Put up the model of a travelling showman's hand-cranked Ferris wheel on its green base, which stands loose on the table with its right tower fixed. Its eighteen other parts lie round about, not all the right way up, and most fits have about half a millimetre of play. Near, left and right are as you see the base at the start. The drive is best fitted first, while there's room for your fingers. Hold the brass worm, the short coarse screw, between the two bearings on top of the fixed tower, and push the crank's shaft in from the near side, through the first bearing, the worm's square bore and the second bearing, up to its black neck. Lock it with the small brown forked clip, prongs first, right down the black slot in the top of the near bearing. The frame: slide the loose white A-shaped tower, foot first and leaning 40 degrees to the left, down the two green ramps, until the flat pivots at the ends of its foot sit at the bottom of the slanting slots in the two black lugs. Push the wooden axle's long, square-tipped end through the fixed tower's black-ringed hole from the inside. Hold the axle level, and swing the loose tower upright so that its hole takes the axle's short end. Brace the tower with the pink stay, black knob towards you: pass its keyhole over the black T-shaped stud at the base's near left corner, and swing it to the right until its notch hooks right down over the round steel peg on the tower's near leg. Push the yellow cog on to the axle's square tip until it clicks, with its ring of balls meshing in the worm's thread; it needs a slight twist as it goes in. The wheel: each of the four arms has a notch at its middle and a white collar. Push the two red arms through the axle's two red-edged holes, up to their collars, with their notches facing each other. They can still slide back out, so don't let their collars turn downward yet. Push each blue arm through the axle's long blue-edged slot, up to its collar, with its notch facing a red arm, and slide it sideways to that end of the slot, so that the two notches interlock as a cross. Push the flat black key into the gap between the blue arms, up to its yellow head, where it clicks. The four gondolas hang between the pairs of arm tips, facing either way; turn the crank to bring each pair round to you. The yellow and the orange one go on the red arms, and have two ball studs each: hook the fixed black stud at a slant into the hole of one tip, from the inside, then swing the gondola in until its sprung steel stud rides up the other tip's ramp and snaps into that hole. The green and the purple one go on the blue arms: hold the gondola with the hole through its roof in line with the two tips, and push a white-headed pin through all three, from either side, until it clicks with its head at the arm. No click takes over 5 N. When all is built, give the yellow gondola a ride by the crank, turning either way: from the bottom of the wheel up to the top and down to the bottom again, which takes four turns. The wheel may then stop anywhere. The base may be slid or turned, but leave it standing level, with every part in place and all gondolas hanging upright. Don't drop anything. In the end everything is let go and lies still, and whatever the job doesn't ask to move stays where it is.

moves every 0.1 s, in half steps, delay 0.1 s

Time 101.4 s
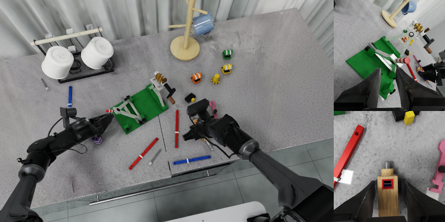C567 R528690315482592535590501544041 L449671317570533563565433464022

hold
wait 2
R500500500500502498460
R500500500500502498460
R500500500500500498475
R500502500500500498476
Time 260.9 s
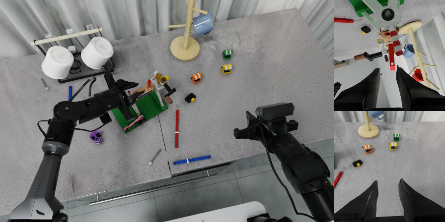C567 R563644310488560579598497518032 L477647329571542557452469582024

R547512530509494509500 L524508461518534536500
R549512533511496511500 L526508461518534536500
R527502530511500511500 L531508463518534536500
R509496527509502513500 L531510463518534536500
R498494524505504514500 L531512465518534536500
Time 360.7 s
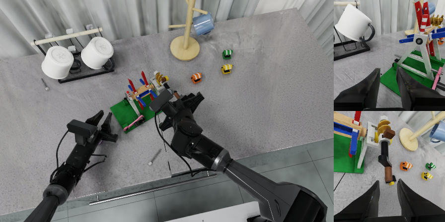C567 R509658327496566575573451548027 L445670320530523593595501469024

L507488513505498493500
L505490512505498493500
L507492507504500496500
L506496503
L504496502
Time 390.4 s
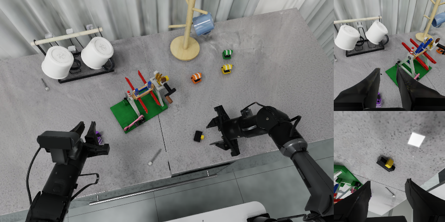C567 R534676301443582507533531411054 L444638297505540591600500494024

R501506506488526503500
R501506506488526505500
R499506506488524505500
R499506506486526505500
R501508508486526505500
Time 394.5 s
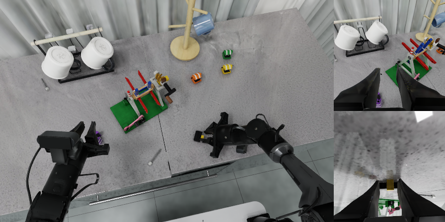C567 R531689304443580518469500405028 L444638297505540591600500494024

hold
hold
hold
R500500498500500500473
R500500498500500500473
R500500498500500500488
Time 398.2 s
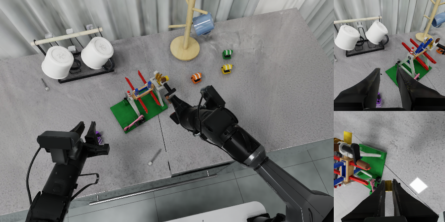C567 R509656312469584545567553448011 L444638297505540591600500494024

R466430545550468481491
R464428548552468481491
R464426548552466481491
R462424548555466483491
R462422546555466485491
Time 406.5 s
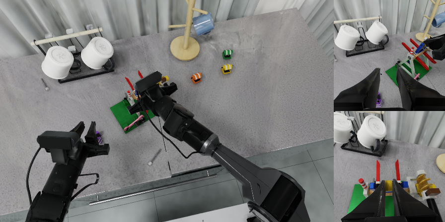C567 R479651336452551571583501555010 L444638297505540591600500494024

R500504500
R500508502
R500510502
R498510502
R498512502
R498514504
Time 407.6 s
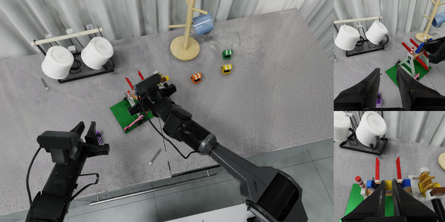C567 R479655337452550572583501555010 L444638297505540591600500494024

R500508502
hold
hold
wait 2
R502506500
R502512500498502498491
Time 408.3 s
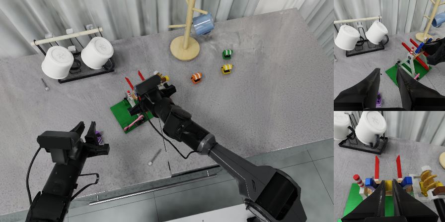C567 R479656337452551572583501555010 L444638297505540591600500494024

R504516500
R502520500498500496491
R502522500
R502524502
R500526502
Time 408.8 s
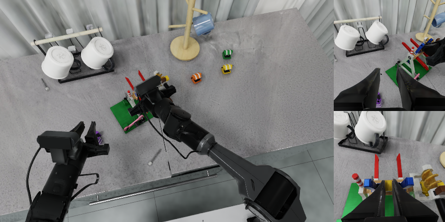C567 R479658337452550571583501556010 L444638297505540591600500494024

R500528502
R502530502
R502532502495502494491
R504536502493502495491
R506536499493502493491
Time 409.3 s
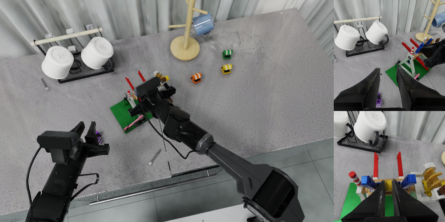C567 R478660338451550571583501556010 L444638297505540591600500494024

R506534499493504493491
R506532499493504495491
R506532499493504495491
R506526499495502494491
R504520500495502494491
R504516500498502496491
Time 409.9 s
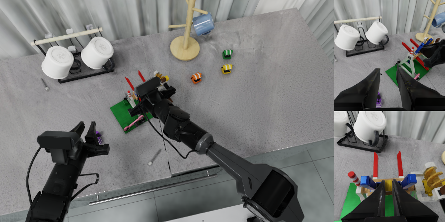C567 R478660338451550571583502555010 L444638297505540591600500494024

R502510500
R502506500500500498491
R502508500
R502508500
R502508498
R502508498
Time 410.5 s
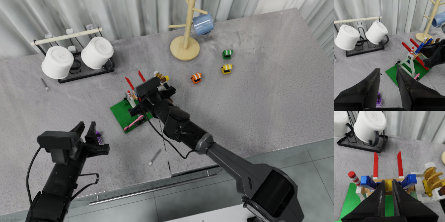C567 R478660338451550572583501556010 L444638297505540591600500494024

R502508500
R502508498
R502508500
R502508500
R502508500
R502508500
R502506500
R502506500
R502506500
R502506500
R502506500
R502506500
R502504500
R500504500
R500504500
R502504500
R502504500
R500504500
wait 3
R500498498500500500514
R500492498502500502506
R498492498
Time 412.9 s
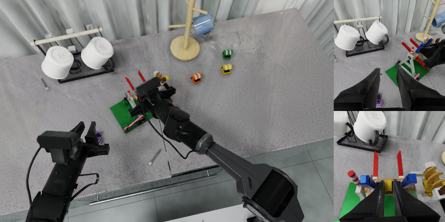C567 R478660338451550572583501556016 L444638297505540591600500494024

R498488500
R498488500
R498488500
R498488500
R498488500
R498488500
R498490500
R498490500
R498492500
R498492500
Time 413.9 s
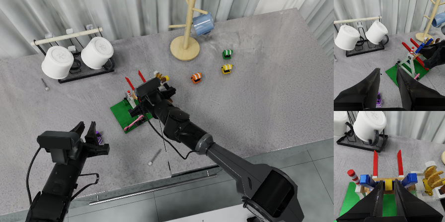C567 R478661338452550572583501556017 L444638297505540591600500494024

R498492500
R498492500
R498492500
R498492500
R498494500
R498494500
R500494500
R500494500
R498494500
R498496500
R500496500
hold
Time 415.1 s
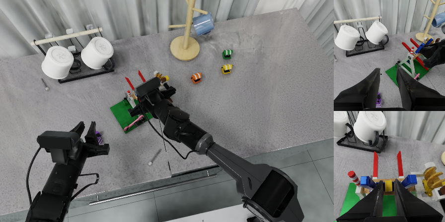C567 R478660338451550572583501555017 L444638297505540591600500494024

hold
R509492485500500500529 L474498482496496498500
R517484472500500500529 L450496465494490499500
R523478466500500500516 L435494452490486499500
R529470467500500502514 L431506450488484497500
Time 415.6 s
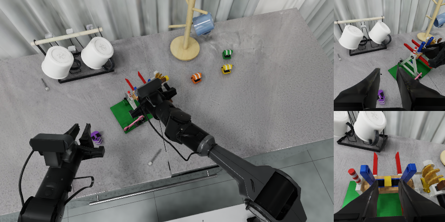C567 R480660336452550572583501556031 L440636294503541591600500496024

R534460473502500504513 L427516451486484497500
R536446474505500506510 L425522453486484497500
R527466483 L449524467488490497500
R539480504502502502500 L449530473488490497500
R552482523502504504500 L441538474485486495500
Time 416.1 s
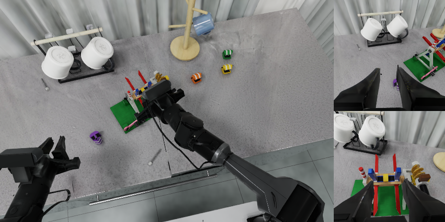C567 R485651331450547573583502556044 L425635285494546588600501507024

R563472532505504506500 L429546469483484494500
R545478524503502506500 L450540477487488493500
R547482524505502506500 L452544481487490493500
R553484529507504505500 L446552481487488493500
R564482536509506505500 L436562478487486491500
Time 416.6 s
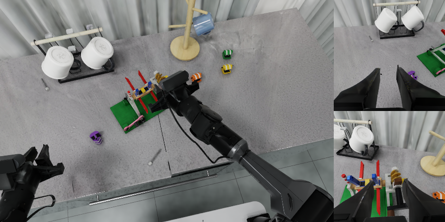C567 R496645336451543576585503553044 L413640280485552584599502516024

R545488528507504505500 L454554486489490491500
R547494528507504505500 L480544496491496489500
R555500531507504505500 L498532502493498489500
R568500538509506505500 L502530504493500487500
R547502530506504503500 L504530504493500487500
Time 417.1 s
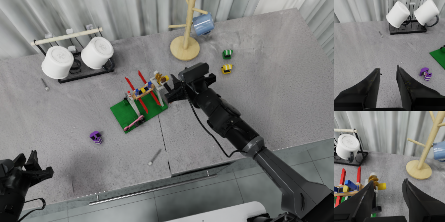C567 R509641343455538581588502548044 L405643277480553582598504521024

R545510528504504504500 L504530504493500489500
R551518531502506502500 L504526504495500488500
R566524538504508502500 L504522502495500490500
R547520528 L504516502497500492500
R545528528502504502500 L502510500
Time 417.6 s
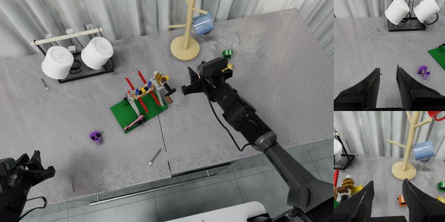C567 R523643350460535585591501542044 L406646278483556581598500521024

R547538532500504502500 L500504500
R558548537498506502500
R541544528
R539552528494504503500
R543558530494504503500
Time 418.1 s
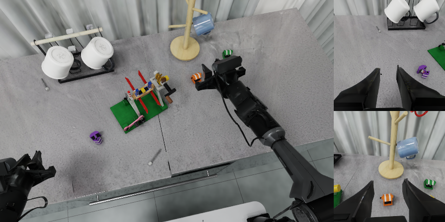C567 R534647355465535587593499538044 L406647278483556581598499521024

R554568535494506503500
R537556527494506505500
R537560525494506505500
R539564526494506505500
R549572531494508505500
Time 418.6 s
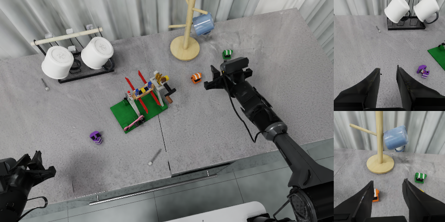C567 R543656360469537587594498534044 L406647278483556581598499521024

R537558525494506505500
R534558523495506507500
R537562525495506507500
R541568526497508506500
R534558521497508506500
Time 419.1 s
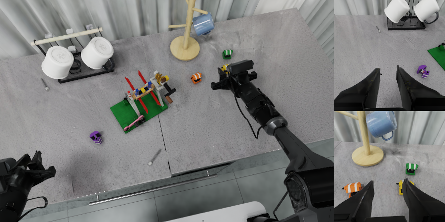C567 R552667364473541587595498530044 L406647278483556581598499521024

R528552517497506506500
R524544516499506506500
R521540514501506506500
R519534514501506506500
R515528513501506506500
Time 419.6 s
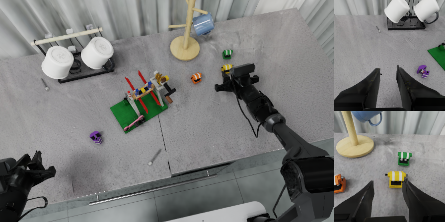C567 R558676367477544587596498527044 L406647278483556581598499521024

R513524511501504506500
R511518509503504506500
R511514511503504508500
R511514511503504508500
R511516511503504508500
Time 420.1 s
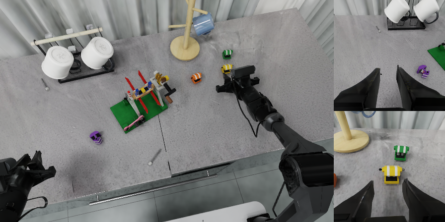C567 R560681368479546586597498525044 L406647278483556581598499521024

R509510509505504506500
R505502508505504508500
R503500506505502508500
R501500506505502508500
R501500506505502508500
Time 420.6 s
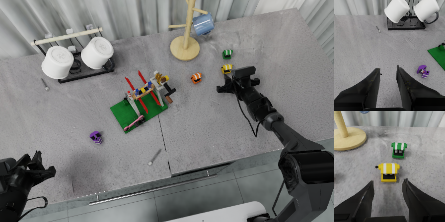C567 R561682368480546586597498524044 L406647278483556581598499521024

R501500506505502508500
R502500504503502506500
hold
hold
hold
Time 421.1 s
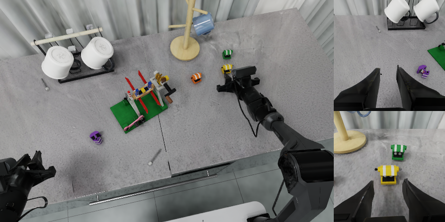C567 R561682369479544587597499524044 L406647278483556581598499521024

hold
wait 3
R499510508
R498520516
R497514514
R496508518
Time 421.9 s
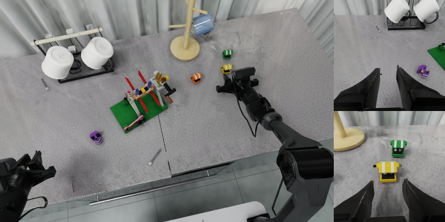C567 R561686370479546587597501523044 L406647278483556581598499521024

R494502521504500500500
R492502521
R494498517
R491496515
R489496515
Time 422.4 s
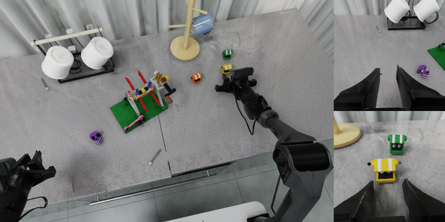C567 R562689372480546587598502521044 L406647278483556581598499521024

R488496517
R488498517
R489500511
R489498507
R490498503
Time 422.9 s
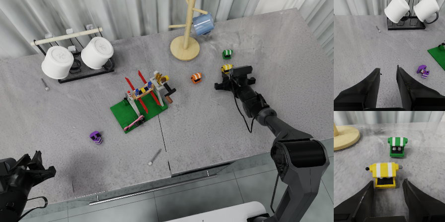C567 R561690375480544587598502522044 L406647278483556581598499521024

R490500501
R490498501
R490498501
R492498501
R496500500
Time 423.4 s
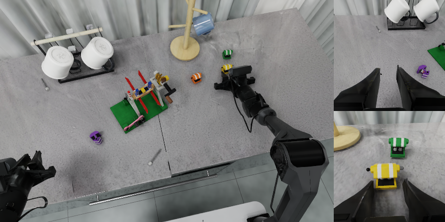C567 R561690375480544587598501522044 L406647278483556581598499521024

hold
hold
hold
R502500500500502500460
R502500500500500500460
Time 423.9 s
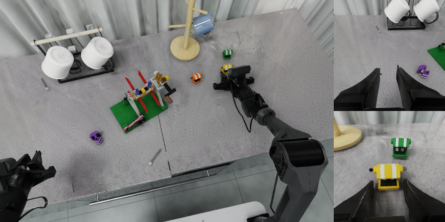C567 R560690375479544587597501523037 L406647278483556581598499521024

R500500500500500500471
R500498500500500500472
R502500500500500500472
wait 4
R500474496
R499448492 L500500498
R495448464500502502490
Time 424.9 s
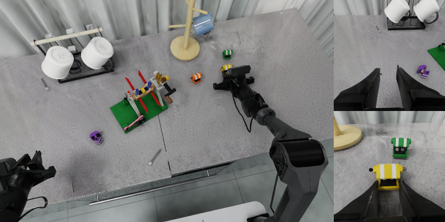C567 R560689375480545587597501523029 L406647278483556581598499521024

R486450441504504504490
R484464439506502503490
R479478434506502503490
R473482428507502505490
R472482422509504505490
